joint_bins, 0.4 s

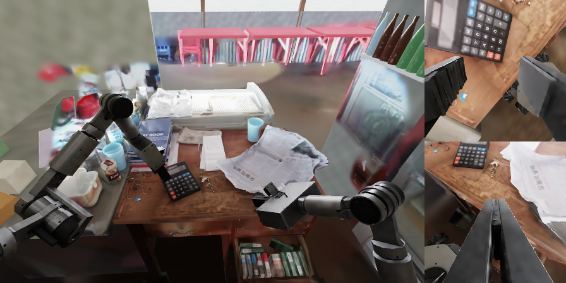R joints 127 -94 -81 -118 19 94 -12, 536 -140 145, 56 44 -70, 62 -79 0, 0. L joints 12 89 -81 -62 -36 107 3, 665 178 132, 5 -29 -96, -73 -67 17, 59. Base. Head 0 38. Camera 167 -1 658, 79 0 -61, 0 -100 0

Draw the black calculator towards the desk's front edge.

128 128 128 128 128 128 128 2 128 128 128 128 128 128 128 206 144 131 128 128 128
